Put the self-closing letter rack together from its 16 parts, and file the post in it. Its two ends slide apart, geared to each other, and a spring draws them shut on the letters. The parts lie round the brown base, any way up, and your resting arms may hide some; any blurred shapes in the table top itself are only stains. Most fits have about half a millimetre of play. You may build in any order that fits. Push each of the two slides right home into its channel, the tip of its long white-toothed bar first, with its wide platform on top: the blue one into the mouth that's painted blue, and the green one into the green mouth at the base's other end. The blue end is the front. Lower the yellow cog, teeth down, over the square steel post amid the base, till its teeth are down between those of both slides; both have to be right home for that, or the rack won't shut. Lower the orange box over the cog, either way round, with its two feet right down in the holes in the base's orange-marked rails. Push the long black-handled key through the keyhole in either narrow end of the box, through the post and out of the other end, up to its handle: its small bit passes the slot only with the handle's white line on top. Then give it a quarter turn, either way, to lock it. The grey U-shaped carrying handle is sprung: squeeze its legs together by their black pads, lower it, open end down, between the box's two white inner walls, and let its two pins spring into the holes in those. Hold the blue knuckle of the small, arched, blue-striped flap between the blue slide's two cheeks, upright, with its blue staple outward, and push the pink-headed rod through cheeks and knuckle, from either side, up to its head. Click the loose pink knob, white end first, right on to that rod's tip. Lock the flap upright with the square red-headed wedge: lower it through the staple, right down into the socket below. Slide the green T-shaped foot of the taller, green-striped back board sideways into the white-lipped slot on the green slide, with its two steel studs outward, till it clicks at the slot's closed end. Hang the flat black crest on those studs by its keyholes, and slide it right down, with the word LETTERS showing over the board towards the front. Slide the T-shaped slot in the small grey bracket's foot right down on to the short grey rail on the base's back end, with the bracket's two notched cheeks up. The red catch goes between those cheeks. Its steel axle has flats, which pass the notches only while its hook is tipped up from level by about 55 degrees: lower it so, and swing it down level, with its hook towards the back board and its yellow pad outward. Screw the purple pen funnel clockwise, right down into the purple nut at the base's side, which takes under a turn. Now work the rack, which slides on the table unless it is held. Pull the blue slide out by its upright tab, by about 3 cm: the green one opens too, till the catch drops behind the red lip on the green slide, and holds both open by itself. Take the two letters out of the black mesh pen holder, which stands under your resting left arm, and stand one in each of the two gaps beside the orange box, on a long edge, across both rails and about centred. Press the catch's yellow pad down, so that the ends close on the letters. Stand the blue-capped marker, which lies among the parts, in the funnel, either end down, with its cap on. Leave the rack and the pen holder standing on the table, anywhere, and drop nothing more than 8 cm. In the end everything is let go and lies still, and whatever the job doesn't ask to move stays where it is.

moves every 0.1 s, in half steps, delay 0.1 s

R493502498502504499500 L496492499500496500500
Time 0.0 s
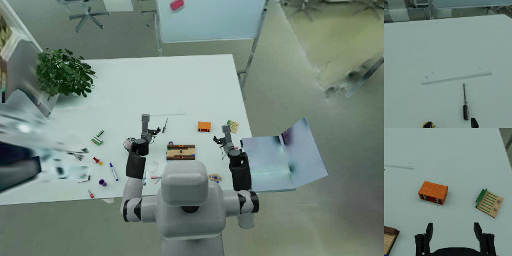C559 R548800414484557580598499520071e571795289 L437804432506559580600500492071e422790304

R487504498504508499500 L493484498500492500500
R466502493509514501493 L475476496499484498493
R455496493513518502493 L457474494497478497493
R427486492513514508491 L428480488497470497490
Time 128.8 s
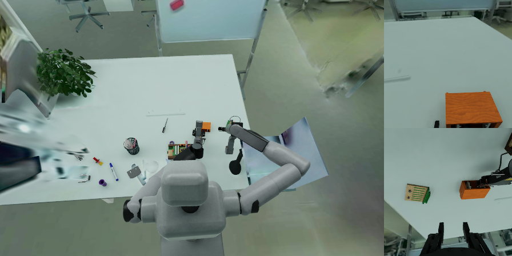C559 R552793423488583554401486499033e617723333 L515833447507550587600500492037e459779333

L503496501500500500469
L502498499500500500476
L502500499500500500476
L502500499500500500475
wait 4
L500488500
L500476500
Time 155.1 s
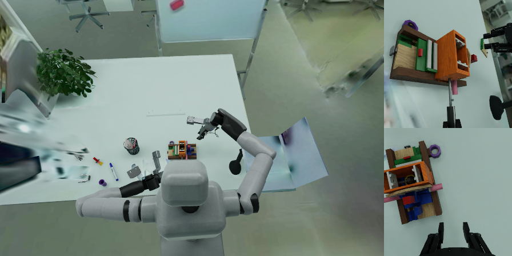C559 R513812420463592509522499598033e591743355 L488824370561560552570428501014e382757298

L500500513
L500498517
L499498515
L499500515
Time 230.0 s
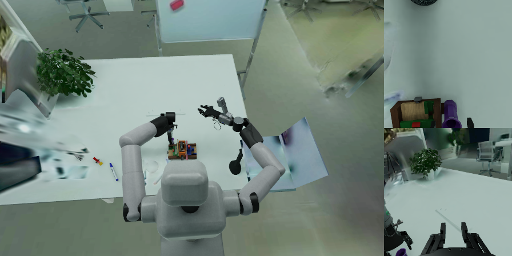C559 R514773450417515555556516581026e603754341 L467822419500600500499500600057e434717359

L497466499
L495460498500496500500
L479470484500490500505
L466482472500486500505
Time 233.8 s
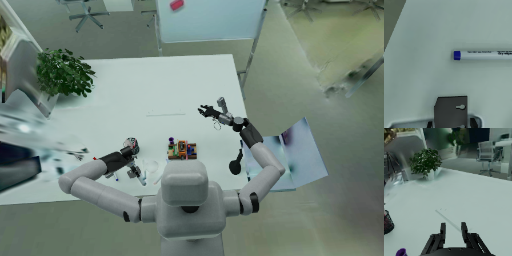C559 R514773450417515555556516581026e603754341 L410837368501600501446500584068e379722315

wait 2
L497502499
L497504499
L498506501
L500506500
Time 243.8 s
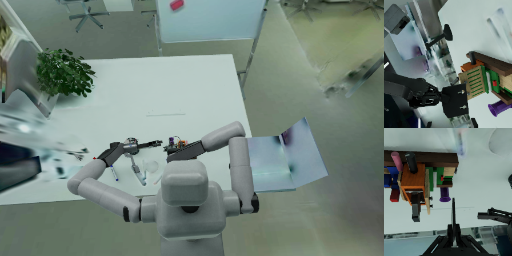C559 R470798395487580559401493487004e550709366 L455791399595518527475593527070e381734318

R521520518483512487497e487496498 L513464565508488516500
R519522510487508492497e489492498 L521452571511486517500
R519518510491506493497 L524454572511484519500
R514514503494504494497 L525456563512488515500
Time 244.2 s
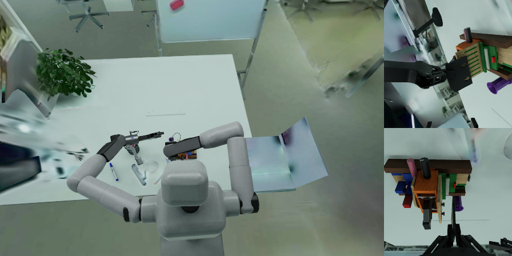C559 R474802398496586552400499494004e548709366 L457785414587529539459587528070e382731321

R507510502 L525462552510492511500
R503508497 L520474544505496509500
R501504497 L520476533504498505500
Re492486496 L513484525
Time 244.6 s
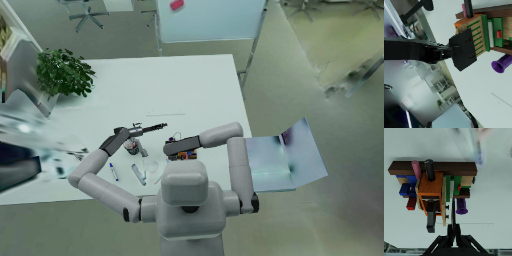C559 R475803398498586551400500495004e548709365 L461780423583533544452583529070e383729323

Re490484495 L510490516
L505496507
L503498503
hold
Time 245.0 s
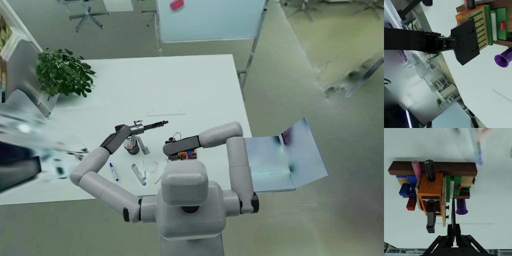C559 R475803398498586551400500495004e547708365 L462779425583532545452582530070e384729325

hold
L504498501
L504498501
hold
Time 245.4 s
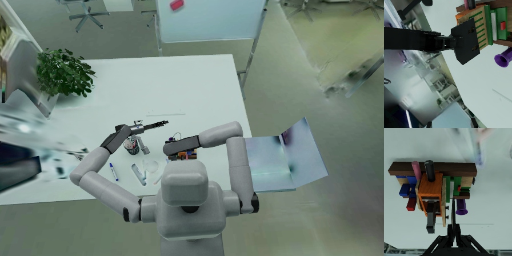C559 R475803398498586551400500495004e547707365 L462779425583532545452582530070e384729325

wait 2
R504500501
R507500502499500504497
R511500500
R515500499
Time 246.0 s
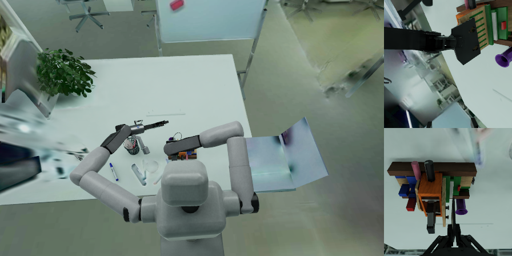C559 R476803398496586550400498495004e549707365 L462778425583532545452582530070e384729325

R513500500
R513500500
R513500502
R513500500
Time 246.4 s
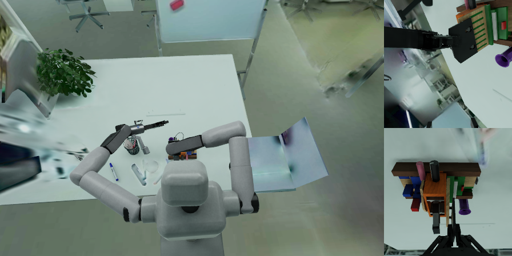C559 R478803398496586550400498495004e551707365 L462778425583532545452582530070e384729325

R510500498
R504500499
hold
hold
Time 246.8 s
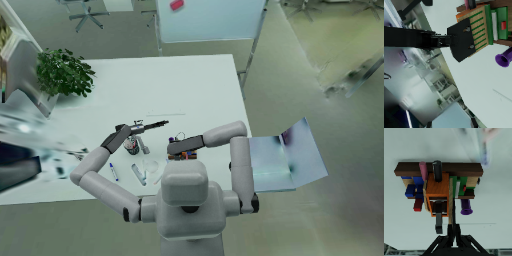C559 R479803398496586550400498495004e552707365 L462778425583532545452582530070e384729325

R502502499
R502504499
R502508499
R499510498
R499512498
R499514498
R499510498
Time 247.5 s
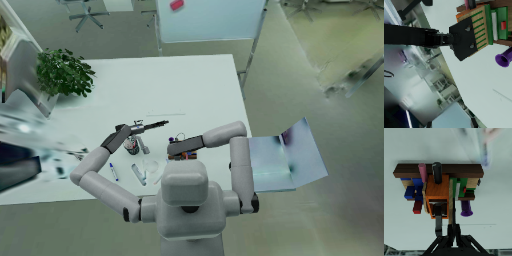C559 R479805398496586550400498495004e551707365 L462778425583532545452582530070e384729325

R499504498
hold
hold
R500502500500502500514
R500502500500502500513
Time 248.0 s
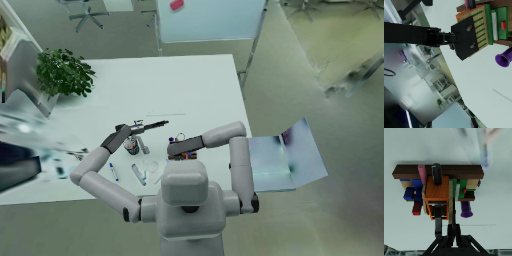C559 R479806398496586551400498496005e551708365 L462778425583532545452582530070e384729325

R500502500498500501510
hold
hold
hold
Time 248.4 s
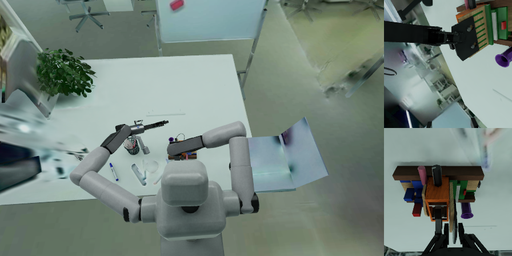C559 R479806398496587550400498496015e551708365 L462778425583532545452582530070e384729325

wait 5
R500490494 L497496499499498503500
R502480487 L493490498498494505500
R502470482 L476486494496488508495
R502468482 L462486488496484512495
R501472485 L433492480495478517492
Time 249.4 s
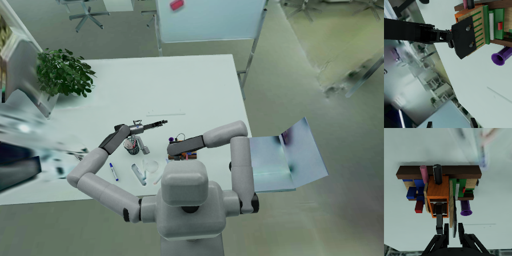C559 R479801395496587550400498496015e552705365 L458777424577540550444580523066e381727319

R500478487 L411498473494474519494
R499486492e493476492 L388508466493472522492
R501492496e491476493 L378514461494470524495
R502496499 L373522461493470522493
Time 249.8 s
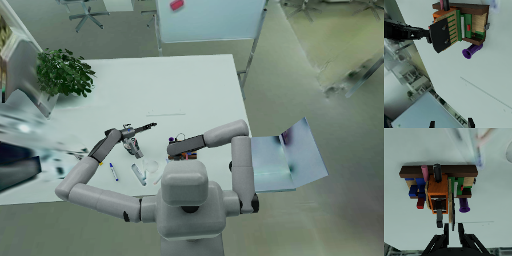C559 R479798394496587549400497496015e553702364 L440779419561552560431572509059e376724307

L375524460493472522495
L373530461493472522494
L376530462492472520500
L374534463492472520494
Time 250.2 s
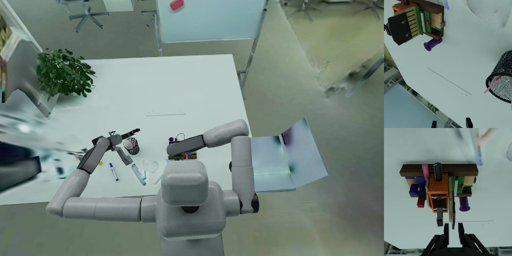C559 R479798394496587550400498496015e552701364 L410785410536565567419558487051e374724290

L374534463493474522495
Re494490496 L374538463492474520494
Re492488496 L374540463494474519500
L373544461492474520495
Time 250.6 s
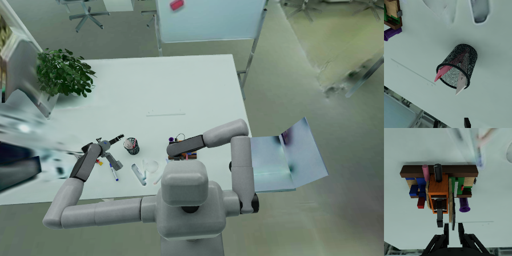C559 R479798394496587550400498496015e552700363 L388791405516571569416546472046e374724282

L374548458490472520500
L374548463492472520500
L376550462492474520500
L376554462490474520500
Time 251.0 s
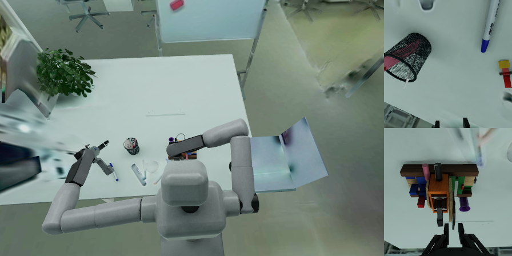C559 R479798394496587550400498496015e551700363 L363800398492575566417532454042e374725279

L378556461490474520500
L388556466490474520500
L393558469490474520500
L410556475492478518500
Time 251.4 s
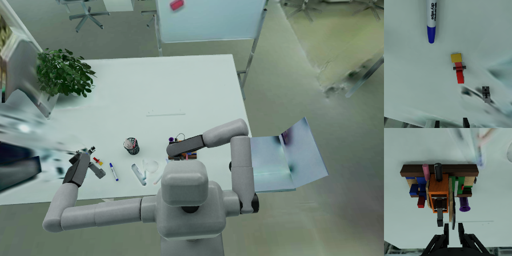C559 R479798394496587550400498496015e551700363 L338810391469575558424517437042e374725282

L420554478493480515500
L436550483495484515500
L446548486492486513500
L463544492493488511500
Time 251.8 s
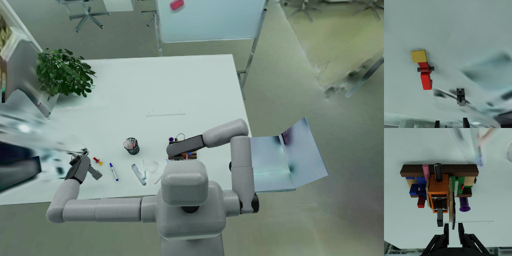C559 R479798394496587550400498496015e551700363 L321820388451572549433506426042e374727291

L471536498495490510500e505528530
L486530497496492506500e504526516
L494526494496494501500
L499514496
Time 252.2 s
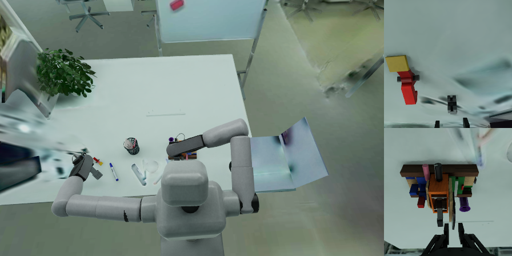C559 R479798394496587550400498496015e551700363 L317825388445571545438501422042e374730296

L497504499
hold
hold
hold
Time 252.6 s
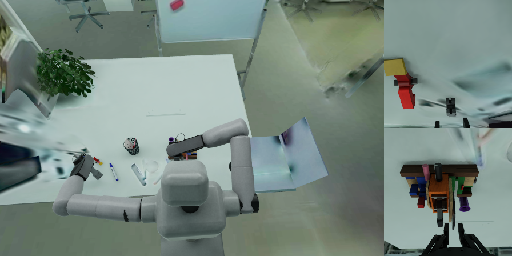C559 R479798394496587550400498496015e551700363 L317826388445571544438500421042e375731298

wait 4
L493514505
L488526509
L489524506
L489518504
L489516506
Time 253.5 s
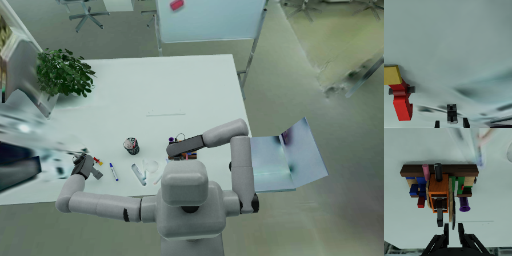C559 R479798394496587550400498496015e551700363 L315830389445571544438501422042e375733301

L489516506
L491514503
L491512503
L491510503
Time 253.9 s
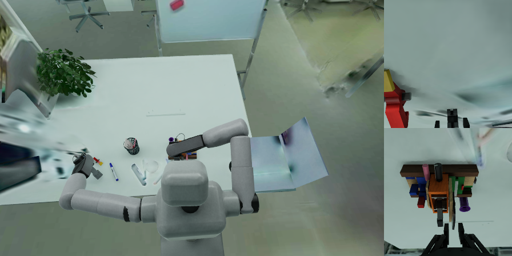C559 R479798394496587550400498496015e551700363 L313833391445571544438501421042e376735304

L493510505
L494508502
L497504499
L499500498501500502460
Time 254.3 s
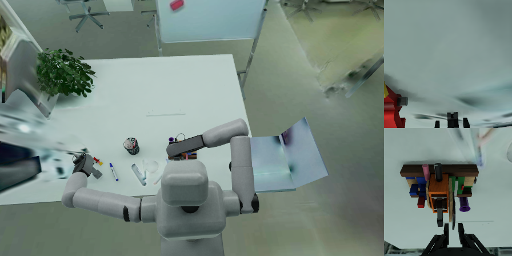C559 R479798394496587550400498496015e551700363 L312834392445571544438501422042e377736306

L499500498501500502460
L499502496500500500472
L496500495498500501481
L496500495498500501482
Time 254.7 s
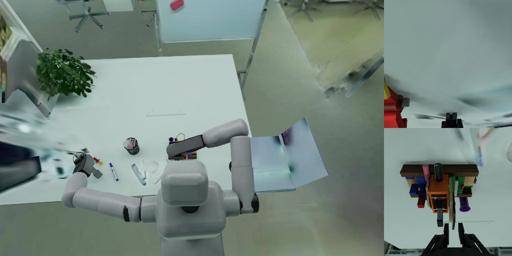C559 R479798394496587550400498496015e551700363 L313834392445571544438501422019e377737306

L497500497500500500482
hold
hold
hold
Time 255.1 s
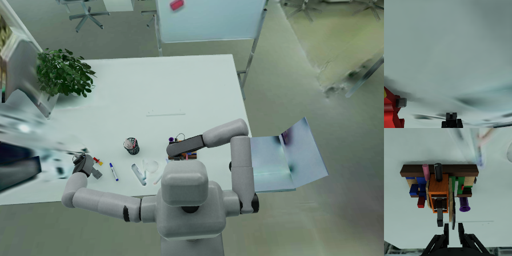C559 R479798394496587550400498496015e551699363 L312834392445571544438501422019e377736305

hold
R512500504 L500488500
R522498507 L500476500
R547496517493504492500 L501456504
R563496522484508486500 L502442506504498499490
R566492529485512488500 L503418508507490491490
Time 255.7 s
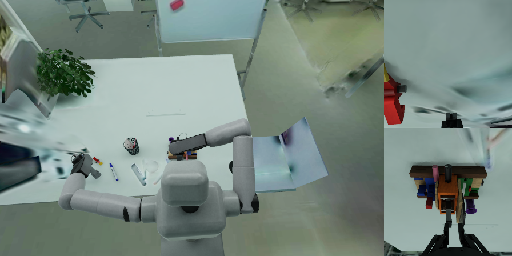C559 R486798394500589546400502496015e555699363 L312829390445571543438500421019e376733302

R561492529486512490500 L505400509511484483490
R551494524489508493500 L514384514516476475490
R540494522494506496500e509476490 L521382511518470472490
R526496512e498472488 L531390514521468469490
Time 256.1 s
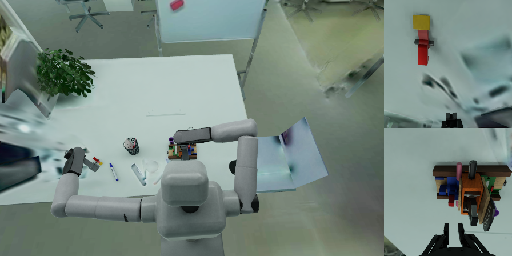C559 R497798398508593536400508502015e560697362 L315808390450577539455515412019e374727294

R514494514 L537402514523468468490
R505498507 L545414513522466467490
L556422514521466465490
L569434515521464465490
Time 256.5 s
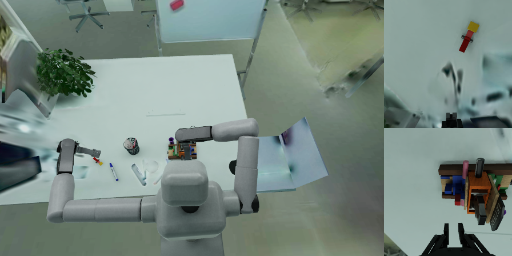C559 R499797400509593536400509502015e560694361 L324792391461584538486536408019e374725288

Re492486495 L579444514521464465490
Re491484493 L594456513521466465490
R503496503 L602462512519464465490
R500500500 L619472512519466465490
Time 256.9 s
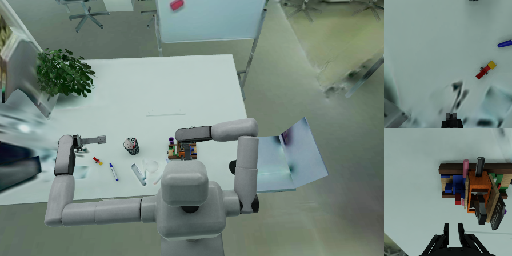C559 R499797400509593537400509502015e559693360 L340785392471587541519547414019e374724285

L631478514519466465490
L634488511518468468490
L636494512519472470490
L638502510517472470490
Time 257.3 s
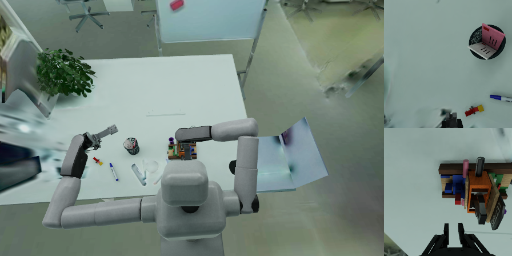C559 R499797400509593536400509503015e559693360 L370782395483586547556548433019e374724283

L637506508514474474490
L639512509512476474490
L640516511515478476490
L638522510513478476490
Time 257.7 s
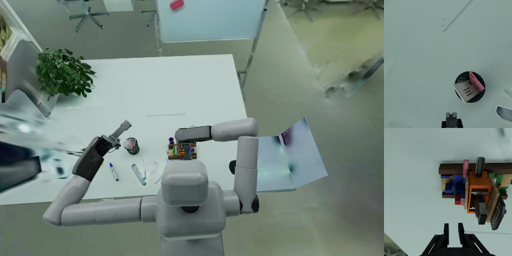C559 R499797400509593536400509503015e559692360 L393784396490584553576541449019e374724286

L643530508512476474490
L653540506512474474490e506532576
L659548504511472473490e513548589
L664562500511472471490e521562599
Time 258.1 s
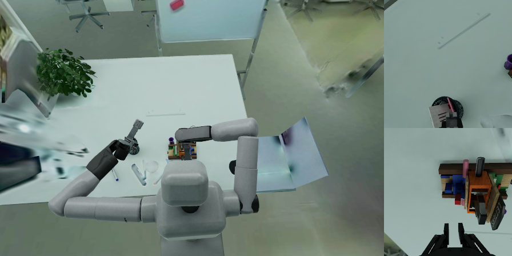C559 R499797400509593536400509503015e559692360 L416788399493580560589532467019e375727296

L659570498511476471490e532572601
L637572497509482473490
L616572498508482476490
L594574500508484480490
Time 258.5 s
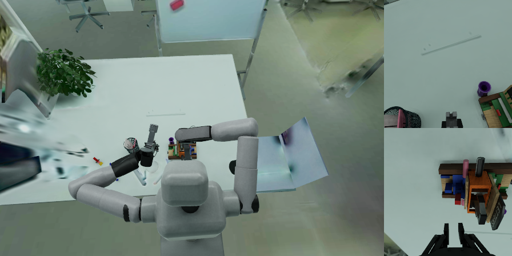C559 R499797400509593536400509503015e559692360 L446802401496574567598514490019e382742315

L577576500506486481490
L552572498503488486490
L535566498504490488490
L521552499503492490490
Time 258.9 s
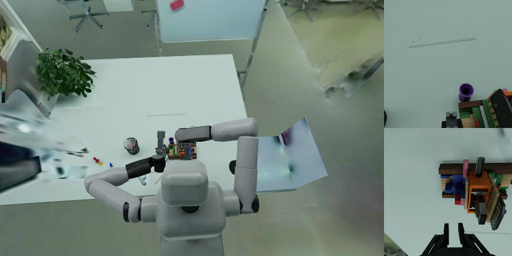C559 R499797400509593536400509503015e559692360 L458816401498571570600503500019e389753322

L514544497501494496490
L509528501503496497490
L506522500
L504512499
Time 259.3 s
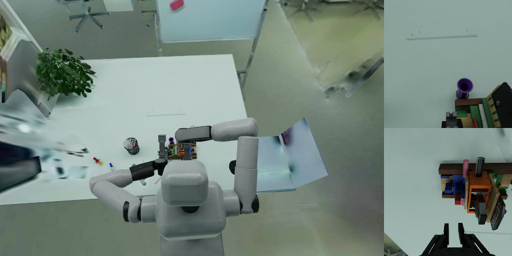C559 R499797400509593536400509503015e559692360 L459823401497571571600500503019e391757322

L504502501
L505496502
L505496502
L505496502
L505496502
L503496503
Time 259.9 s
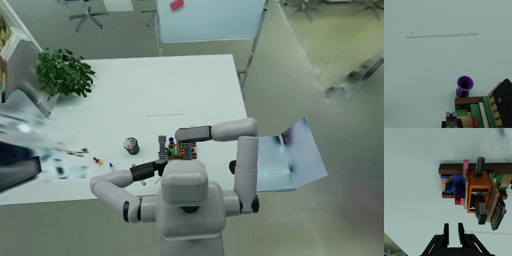C559 R499797400509593536400509503015e559692360 L459824401497571571600500503019e392757322

hold
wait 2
L498504501503500497490
L496508499506498498490
L492516495
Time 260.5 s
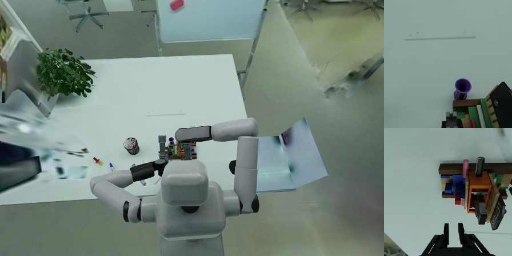C559 R499797400509593536400509503015e559692360 L460823401498568573600499503019e392758322

L496518495
L501516497
L503516497
L503516497
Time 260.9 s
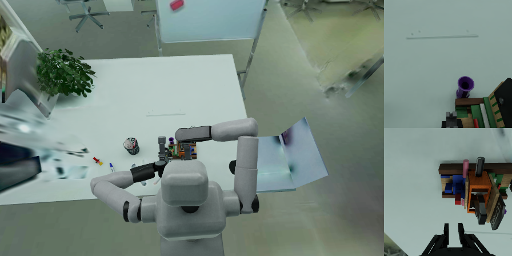C559 R499797400509593536400509503015e559692360 L459826401498568573600499504019e392759321

L501520496
L499522492
L500500500500500500490
L500500500
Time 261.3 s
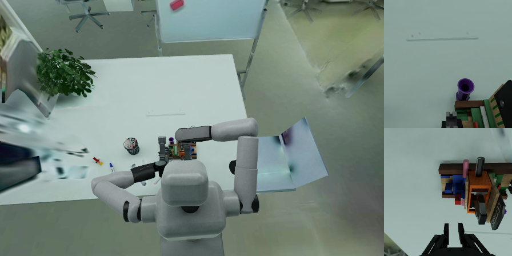C559 R499797400509593536400509503015e559692360 L459826403497567574600499504019e393759322

hold
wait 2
L500500494
L500496487
L500496487
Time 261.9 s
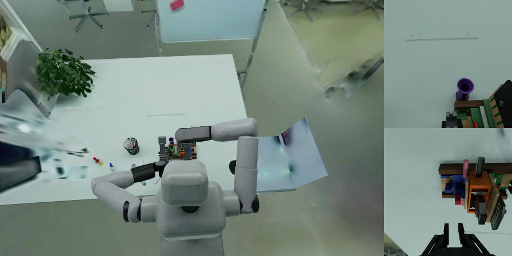C559 R499797400509593536400509503015e559692360 L460825402498567574600499504019e393759322

L496500495
L497502497
L495502498
L497502497
L497502497
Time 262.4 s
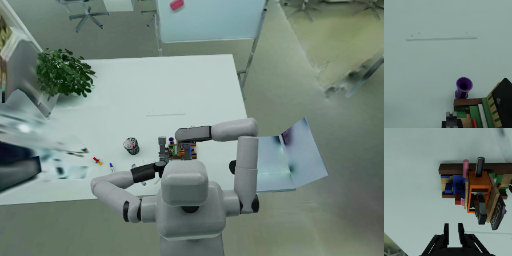C559 R499797400509593536400509503015e559692360 L460825401498567574600499504019e392759321

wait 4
L498504501502500499490
L496508501504498501490
L496514501
L503514501
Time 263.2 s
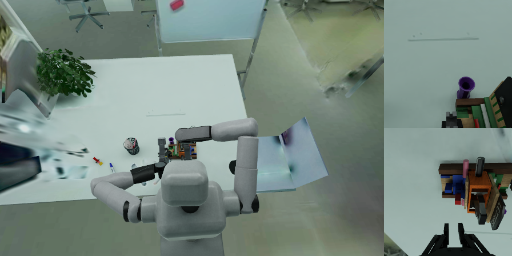C559 R499797400509593536400509503015e559692360 L459826401497566575600499505019e392759321

L504518499
L504522494
L500500500500500500490
L500500500
